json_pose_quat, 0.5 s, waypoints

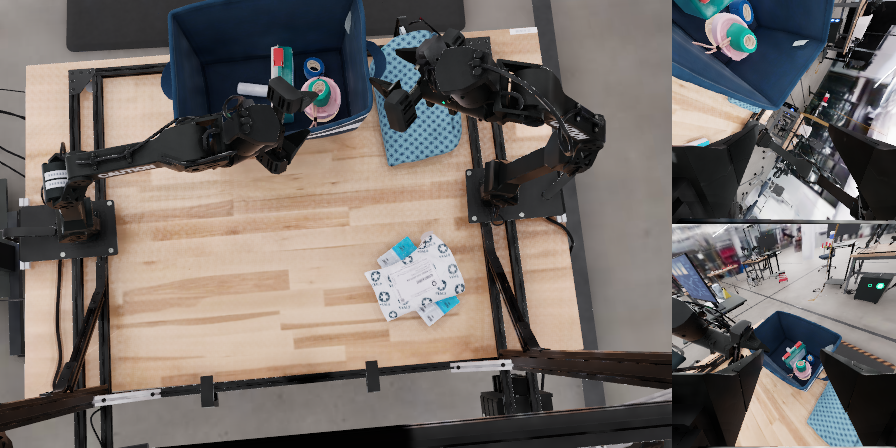R 121 -196 491, 55 70 -46, 71 -68 -18, 66. L 106 -58 347, 45 -74 -50, 51 -25 82, 79. Camera -298 -73 1479, 18 -2 -98, -9 -100 0
{"right": {"position": [0.121, -0.196, 0.491], "rotation": [0.274, -0.804, -0.293, -0.440], "gripper": 0.066}, "left": {"position": [0.106, -0.058, 0.347], "rotation": [0.495, 0.790, 0.358, 0.058], "gripper": 0.079}}

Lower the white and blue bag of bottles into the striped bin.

{"left": {"position": [-0.124, -0.146, 0.161], "rotation": [0.486, 0.860, 0.150, 0.047], "gripper": 0.080}}
